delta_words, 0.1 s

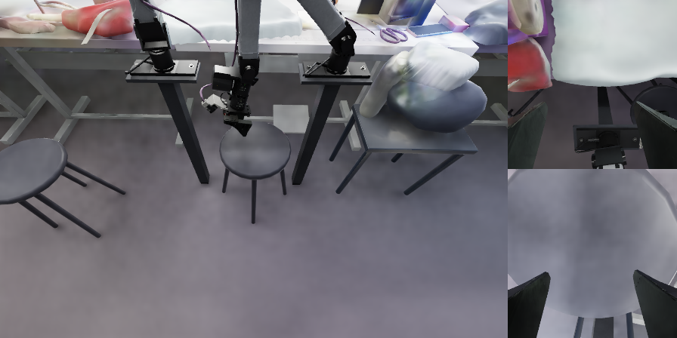R -44 628 594, -25 95 -16, -18 12 98, 83. L -328 129 939, 1 88 48, 100 1 -4, 87. Camera 1171, 1 84 54, 100 -1 0

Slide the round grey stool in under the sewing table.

R right 8 up 3 near 44 tipaway 2 ccw 14 tipright 1 close 1 L right 0
